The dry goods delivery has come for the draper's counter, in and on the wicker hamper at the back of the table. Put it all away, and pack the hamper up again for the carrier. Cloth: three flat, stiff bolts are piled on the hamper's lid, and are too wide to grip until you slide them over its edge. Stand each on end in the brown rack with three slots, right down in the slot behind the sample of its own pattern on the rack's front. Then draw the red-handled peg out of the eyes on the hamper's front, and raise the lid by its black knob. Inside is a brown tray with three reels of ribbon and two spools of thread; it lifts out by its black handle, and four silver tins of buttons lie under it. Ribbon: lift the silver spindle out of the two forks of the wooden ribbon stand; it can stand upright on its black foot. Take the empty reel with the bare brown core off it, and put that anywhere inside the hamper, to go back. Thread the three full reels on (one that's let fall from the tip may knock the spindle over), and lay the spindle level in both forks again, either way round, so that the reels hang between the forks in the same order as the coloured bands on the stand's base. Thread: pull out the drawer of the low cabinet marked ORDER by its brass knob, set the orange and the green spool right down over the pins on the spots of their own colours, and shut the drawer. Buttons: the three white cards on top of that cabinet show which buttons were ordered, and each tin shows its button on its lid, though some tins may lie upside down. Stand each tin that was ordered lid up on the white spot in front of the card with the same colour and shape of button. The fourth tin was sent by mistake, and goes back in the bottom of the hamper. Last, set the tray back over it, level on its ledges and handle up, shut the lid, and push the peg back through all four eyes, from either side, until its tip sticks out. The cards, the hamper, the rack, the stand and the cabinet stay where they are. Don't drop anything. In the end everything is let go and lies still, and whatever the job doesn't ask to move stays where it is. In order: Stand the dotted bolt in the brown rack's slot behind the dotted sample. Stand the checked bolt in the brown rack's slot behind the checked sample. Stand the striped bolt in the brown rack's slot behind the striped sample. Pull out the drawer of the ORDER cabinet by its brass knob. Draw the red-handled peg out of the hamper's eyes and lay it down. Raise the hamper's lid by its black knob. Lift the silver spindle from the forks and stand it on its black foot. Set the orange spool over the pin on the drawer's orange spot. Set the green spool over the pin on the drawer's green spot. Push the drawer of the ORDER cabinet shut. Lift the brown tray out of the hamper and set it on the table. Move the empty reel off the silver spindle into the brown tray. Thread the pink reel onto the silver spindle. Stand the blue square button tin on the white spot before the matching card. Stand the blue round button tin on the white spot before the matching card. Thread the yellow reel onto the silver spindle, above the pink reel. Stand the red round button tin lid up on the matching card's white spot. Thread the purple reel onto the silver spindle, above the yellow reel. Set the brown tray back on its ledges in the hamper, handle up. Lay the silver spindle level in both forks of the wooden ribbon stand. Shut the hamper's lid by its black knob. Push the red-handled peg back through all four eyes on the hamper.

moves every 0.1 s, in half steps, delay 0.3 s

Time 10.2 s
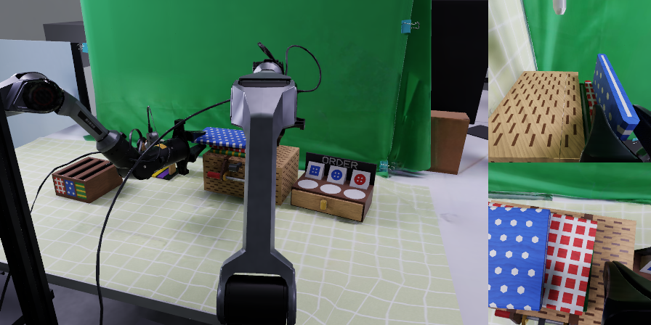C524 R520590485514586549596500473000 L471590496559500581501400499031

R506490501 L506502501499500503470
R506492501 L504502499499500503484
R506492501 L503502498499502503489
R506492501 L503502498501502502489
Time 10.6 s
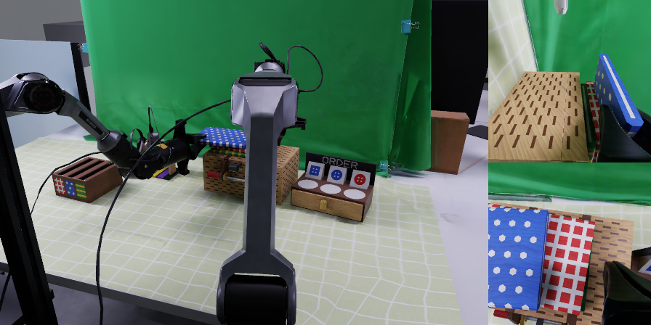C524 R520589485514586550596500473000 L472590496559500581502400499014

R506492501 L502504499501500502489
R506492501 L488476501
R506492501 L473448504500498500490
R506494501 L472444505
R504496499 L454432500508498509490
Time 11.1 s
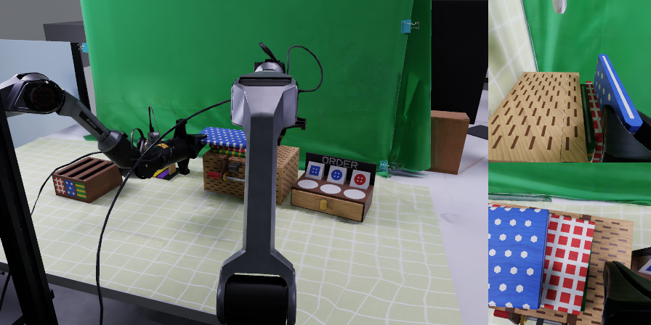C524 R520589485514586550596500473000 L472590497559500581502400499012

R504498499 L439418496516500516490
L447426497516500513490
L446430496518500519490
L439438493521500527490
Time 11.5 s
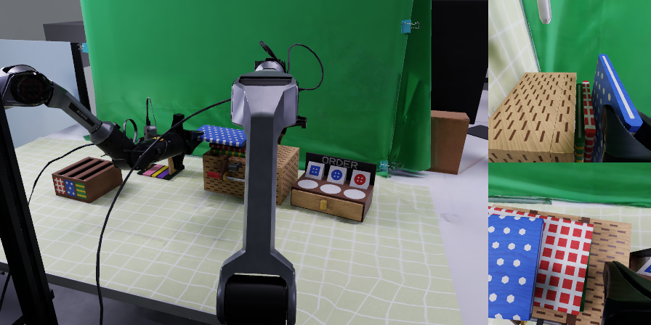C524 R520588486514585551596500473000 L468587495559506580509400501012

L432442489524502535490
L427438489525502536490
L424436492525500536490
L424436492526500538490
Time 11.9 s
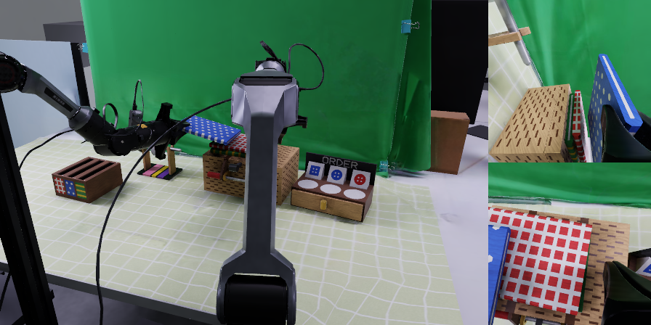C524 R521588486514585551596500473000 L460580494559511580525403495012

L422436493526500538490
L421438494526500538490
L419444492526502538490
L418446491524502539490
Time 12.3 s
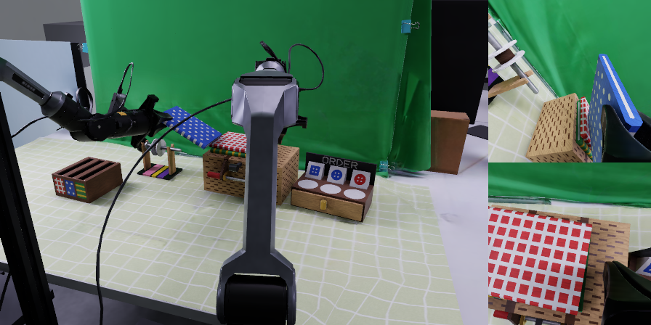C524 R521588485514585551596500473000 L448575492558517580546413485012

L417452489524502539490
L416456487524502539490
L414464484524502539490
L413468482526502541490
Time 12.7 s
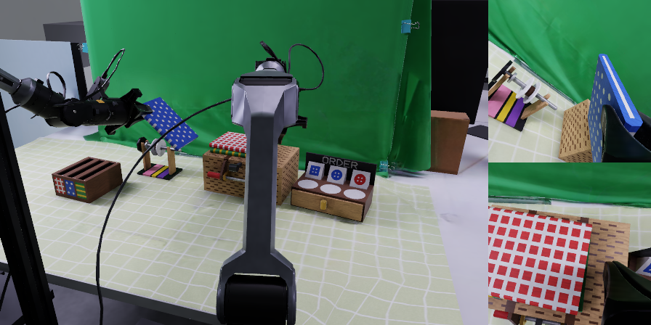C524 R521588485514585551596500473000 L436569491555522580565428475012

L412476481526502541490
L410480479523500540490
L409482480522500539490
L409484480522500539490
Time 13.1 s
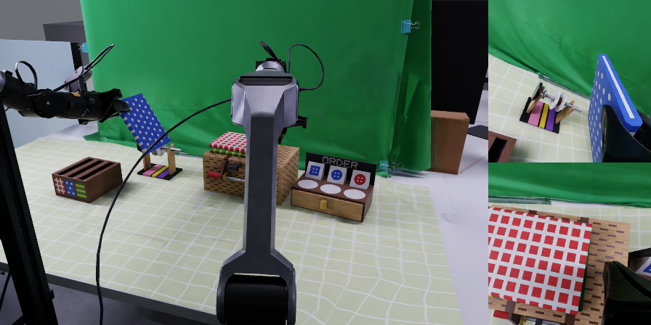C524 R521588485514585551596500473000 L422567488551528581580449467012

L438482487519500524490
L443482488518502522490
L438482487518502522490
L431480484520502525490
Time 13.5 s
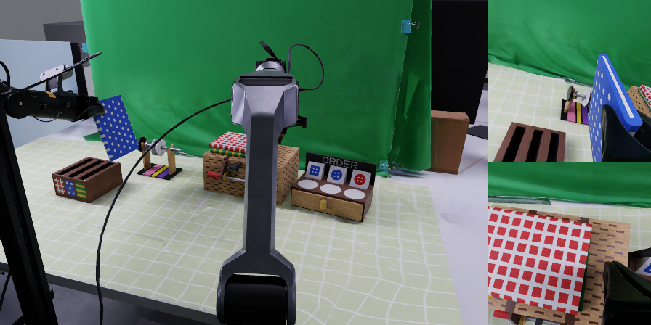C524 R521588485514585551596500473000 L408567485545533583589473463012

L437482483520504525490
L454482486515504519490
L476492490513504508490
L493500493510506500490
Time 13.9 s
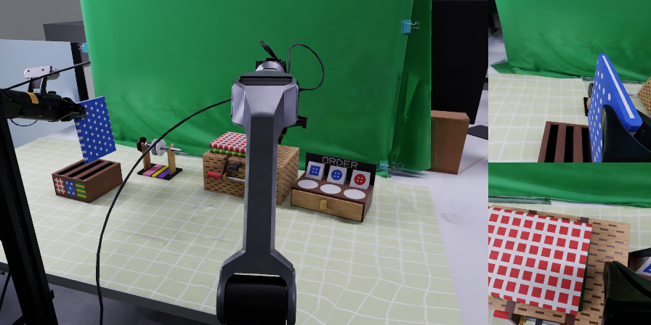C524 R521588485514585551596500473000 L397568484540534585592492461012

L500504493509506499490
L501502497507504495490
L500502500505502494490
L500504500505500494490
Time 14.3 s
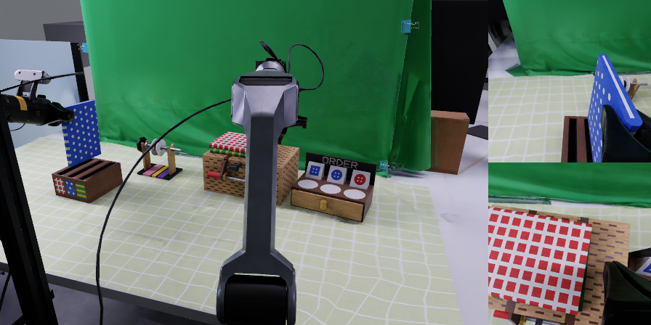C524 R521588485514585551596500473000 L391570483538535586591502459012

L500504500505500494490
L501504502505500494490
L501498502505502494490
L502492503505502494490
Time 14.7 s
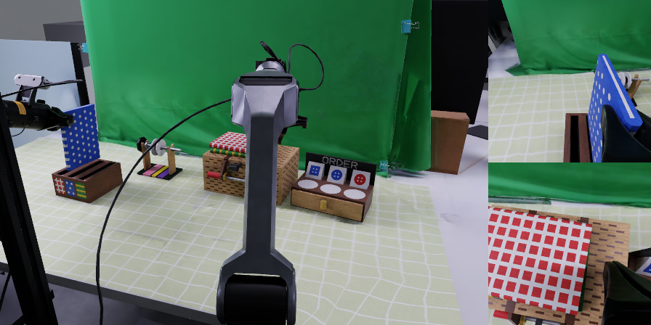C524 R521588485514585551596500473000 L391572482537535586591504459012

L504486502506502491490
L506486501506502491490
L506486501504502492490
L504488499504502492490
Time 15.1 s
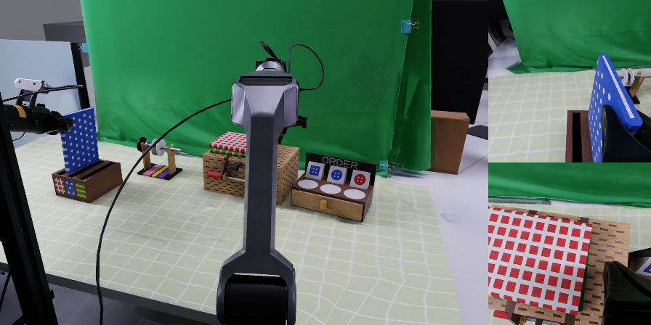C524 R521588485514585551596500473000 L390574482537535586591504459012

L503490501503500493490
L504492499
L502496499
hold
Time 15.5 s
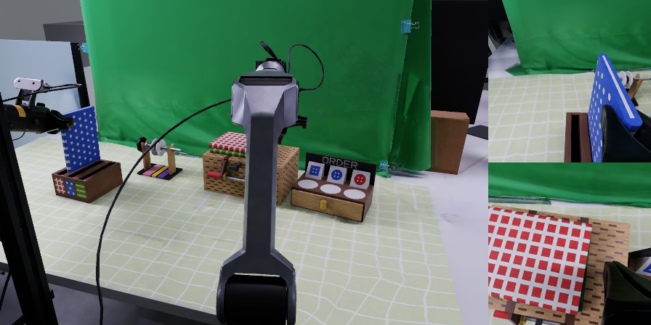C524 R521588485514585551596500473000 L390573482538533586591503459012

hold
R494510499499504498500 L503506498502500499490
R487522499497508499500 L508516494504502499490
R488532501497506499500 L505514497
R488538503 L506510498
R491532504 L506504501
